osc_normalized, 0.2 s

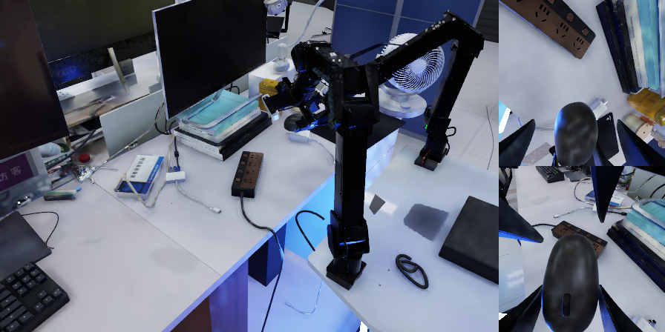R 314 -27 151, 37 79 -48, 90 -43 -1, 59. L 336 45 178, 37 -13 -92, 83 -40 39, 87. Camera -193 900 742, 50 -63 -59, -78 -63 1

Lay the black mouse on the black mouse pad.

[-0.033, -0.199, 0.002, 0.001, 0.000, -0.126, 0.58, 0.085, 0.248, 0.091, 0.000, 0.000, 0.000, -1.00]
